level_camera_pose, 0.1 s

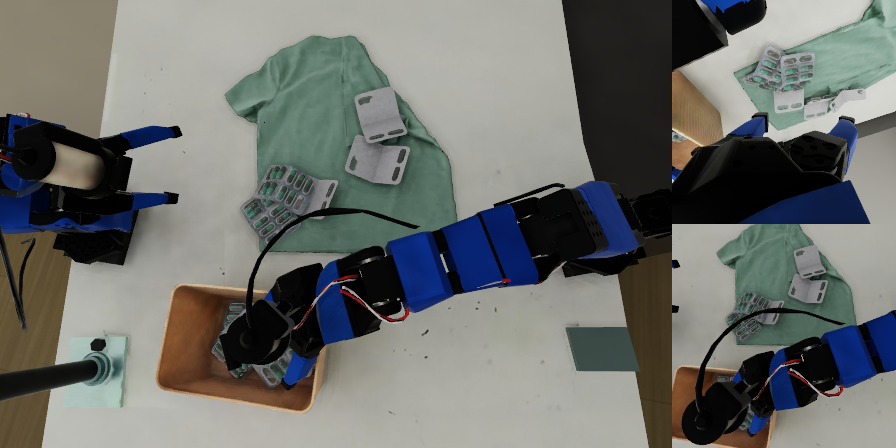R -96 403 -13, -72 66 -20, -33 -7 94, 65. L -203 363 140, 67 74 7, 19 -26 95, 59. Camera 498, -7 97 24, 100 7 0
R476601247428566480467493594065 L449591285567574507519474595059

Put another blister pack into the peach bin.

R476599247427565479467493594065 L449591285567574507519474595058
